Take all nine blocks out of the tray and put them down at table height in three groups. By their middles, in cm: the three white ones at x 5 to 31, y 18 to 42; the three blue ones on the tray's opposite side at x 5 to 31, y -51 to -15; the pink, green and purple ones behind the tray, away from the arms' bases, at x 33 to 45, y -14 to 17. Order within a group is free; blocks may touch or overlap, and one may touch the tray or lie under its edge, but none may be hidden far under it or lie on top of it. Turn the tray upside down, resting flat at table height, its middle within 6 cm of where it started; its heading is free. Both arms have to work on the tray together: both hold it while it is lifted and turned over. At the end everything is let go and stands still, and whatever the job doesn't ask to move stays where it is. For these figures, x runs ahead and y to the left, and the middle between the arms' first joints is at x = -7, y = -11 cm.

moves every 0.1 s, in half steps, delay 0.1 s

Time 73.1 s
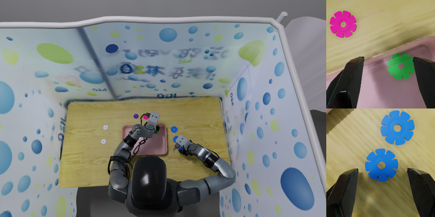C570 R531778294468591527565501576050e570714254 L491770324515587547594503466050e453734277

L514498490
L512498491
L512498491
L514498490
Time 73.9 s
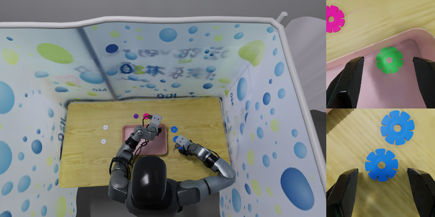C570 R531778294468591527565501576050e570714254 L493770322516587546594501466050e455737276

L508500492
L510498491
L511498493
L509498494
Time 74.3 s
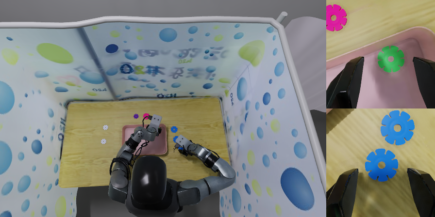C570 R531778294468591527565501576050e570714254 L493770321515587547594503466050e455737275

L509500494
L509500494
L509500496
L509498496
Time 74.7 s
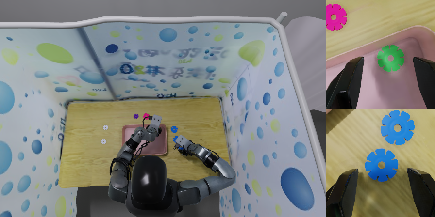C570 R531778294468591527565501576050e570714254 L493770321514587547594503466050e455737275

L509500496
L506500499
hold
hold
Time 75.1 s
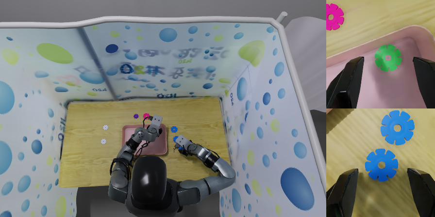C570 R531778294468591527565501576050e570714254 L494770320516587547594502466050e456738275

hold
hold
L500512500
L500524498
L500532498
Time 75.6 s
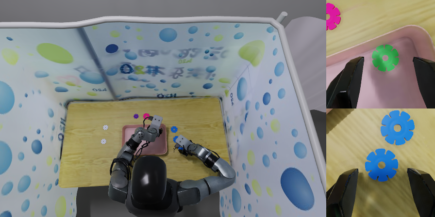C570 R531778294468591527565501576050e570714254 L495771320517587546594500466050e455738274

L500534498
L498536500
L498536500
L496536501
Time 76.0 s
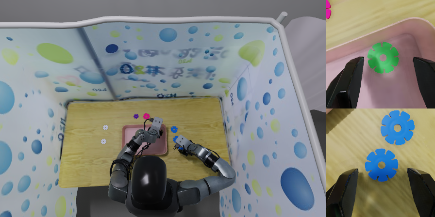C570 R531778294468591527565501576050e570714254 L496777319518587546594499465050e455740273

L496536499
L494524500
L494512501
L494512501
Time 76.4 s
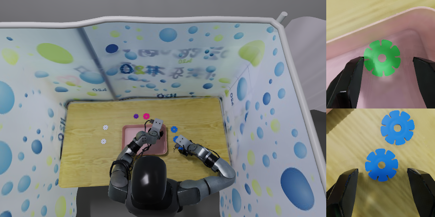C570 R531778294468591527565501576050e570714254 L496781319518587546594499465050e455741272

L494520501
L491520498
L489520497
L488516495
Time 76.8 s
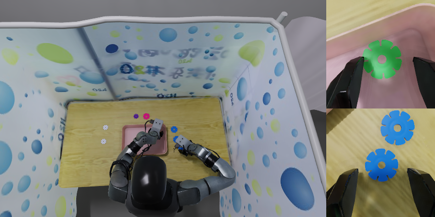C570 R531778294468591527565501576050e570714254 L496782319518586547594499466050e455741272

L488514495
L488514493497502505483
L488514493497500505483
L494514491497502503491
